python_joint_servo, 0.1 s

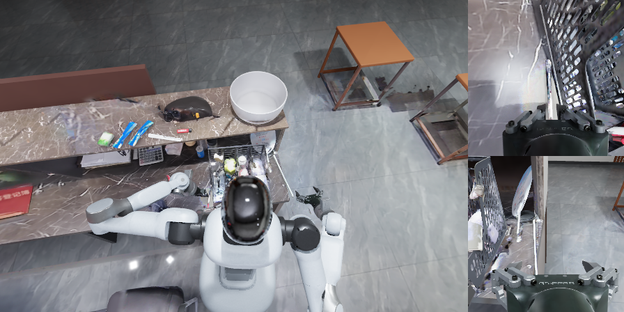R joints -120 72 72 134 20 -33 -37, 306 -351 155, 79 20 -58, 25 -97 1, 102. L joints 52 -8 21 -125 -125 37 -35, 280 209 45, 11 -35 -93, -8 -94 35, 18. Camera -173 28 1382, 48 2 -88, 4 -100 0
right.servo_j([-2.089, 1.260, 1.248, 2.343, 0.348, -0.572, -0.647])
right.gripper.move(0.102)
left.servo_j([0.900, -0.143, 0.361, -2.179, -2.174, 0.649, -0.617])
left.gripper.move(0.018)

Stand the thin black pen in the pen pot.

left.servo_j([0.827, -0.236, 0.351, -2.092, -2.308, 0.725, -0.746])
